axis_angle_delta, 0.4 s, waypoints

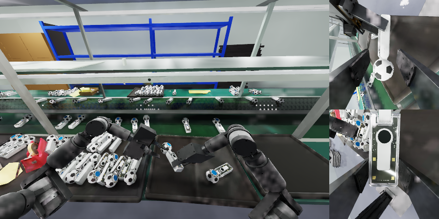R 457 -60 149, 10 65 -75, 35 -73 -59, 42. L 501 25 186, -1 -80 -60, -31 57 -76, 45. Base. Camera 138 -2 637, 87 0 -49, -1 -100 -2

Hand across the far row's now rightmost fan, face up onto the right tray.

right position: 5.0 -3.3 -4.0; rotation: -0.79 -0.47 -0.39 24.3; gripper: 0.0
left position: 0.3 5.6 2.0; rotation: -0.22 0.31 0.93 0.7; gripper: 4.4
